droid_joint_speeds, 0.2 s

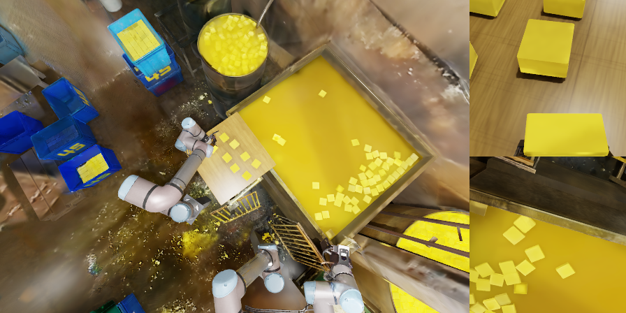R joints 44 -127 110 -94 -69 -40, 375 -409 1071, 49 0 -87, 2 100 1, 88. L joints 102 -77 113 -116 -120 -71, 461 446 753, -4 -52 -85, -100 7 0, 50. Camera 323 160 2077, 13 9 -99, 57 -82 0

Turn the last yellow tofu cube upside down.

[0.00, 0.00, 0.00, 0.00, 0.00, 0.00, 0.00, 0.09, 0.10, -0.07, 0.15, -0.18, 0.20, 0.42]
